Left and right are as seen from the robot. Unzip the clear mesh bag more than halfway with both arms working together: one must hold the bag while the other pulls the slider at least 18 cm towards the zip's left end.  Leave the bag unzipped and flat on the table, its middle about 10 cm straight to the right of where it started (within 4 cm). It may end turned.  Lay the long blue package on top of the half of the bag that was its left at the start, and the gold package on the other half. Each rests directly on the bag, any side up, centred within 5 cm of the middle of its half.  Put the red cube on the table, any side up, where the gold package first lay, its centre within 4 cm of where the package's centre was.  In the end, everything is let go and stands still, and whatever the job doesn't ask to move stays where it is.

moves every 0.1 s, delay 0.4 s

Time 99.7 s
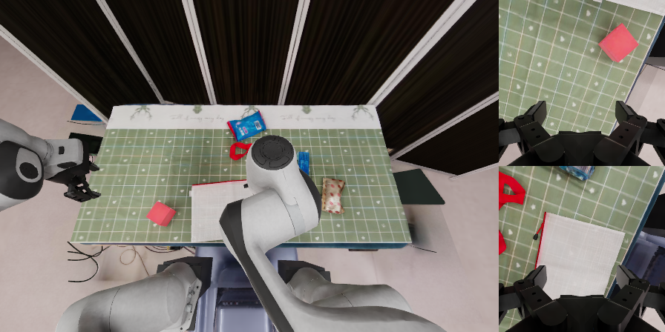C569 R508659285501600502535501406085e556555182 L378653293502600500534499406085e429554191

R450518496497493501500 L447510503498493501500
R457516496497495501500 L455510503499494501500
R455517496497494501500 L456510503499494500500
R454518497497493501500 L458510504499494500500
R450519496497492500500 L456510505500493499500
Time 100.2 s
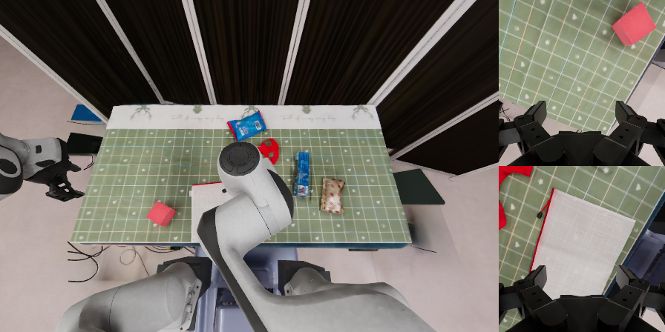C569 R494663284501600502544502410085e553553190 L362654293501600500542500409085e426552200

R460517497498494500500 L465509505500495499500
R459518498498494499500 L476508505500497499500
R457518498498493499500 L487507505
R452519498498492499500 L495506505
R460516498498494500500 L497505504
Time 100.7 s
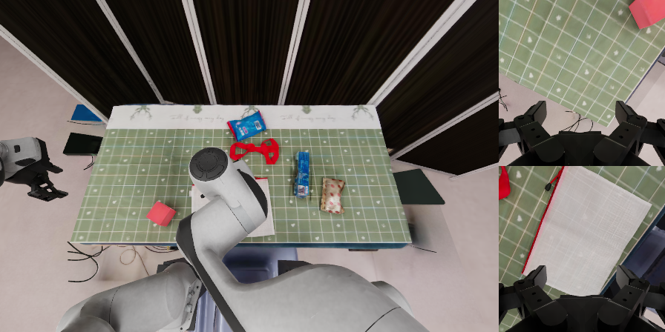C569 R479667282499600501553501415085e549552199 L347656293499600500550500413085e422552208

R458518497498494500500 L498504503
R457519498498493499500 L498504503
R451520497499492499500 L498504503
R459517497498494500500 L498504503
R457518496498494500500 L498504503
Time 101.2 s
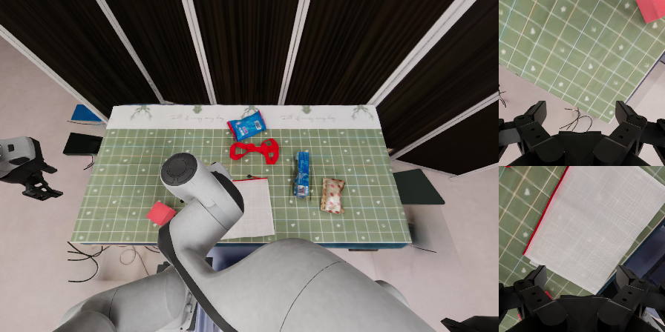C569 R466671281499600501561501421085e544552210 L343657293499600499551500414085e421552212

R456519497498493500500 L497504503
R451520497499492499500 L497504502
R459518497498494500500 L497503501
R457519496498494500500 L498502500
R456520497498493499500 L498501500
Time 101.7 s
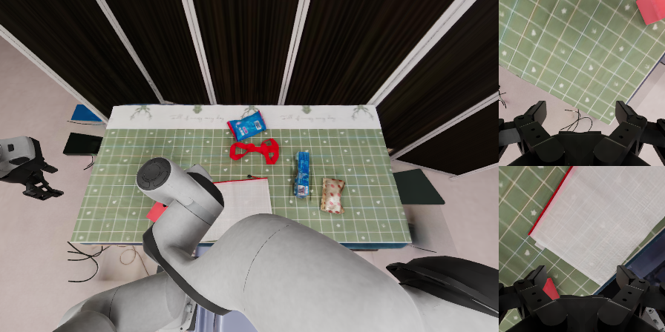C569 R454674280500600501568501427085e539554220 L343657294500600500551500414085e421552212

R451520497499492499500
R460517497499494499500
R459519496498494499500
R459519498498493498500
R454520498499492498500
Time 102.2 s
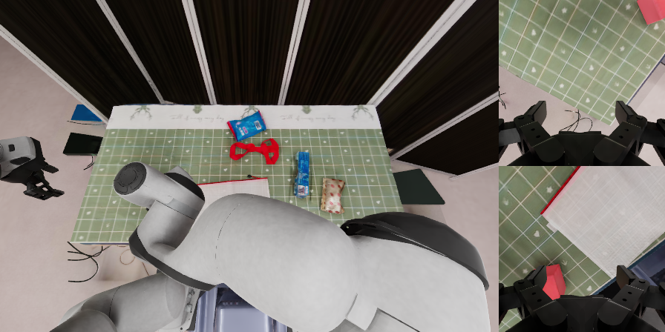C569 R439679279499600501576501435085e532558231 L343658294500600500551500414085e420552214

R463517499499494498500
R462521499499494498500
R464523500499494497500
R464524500500493497500
R467523500500494497500
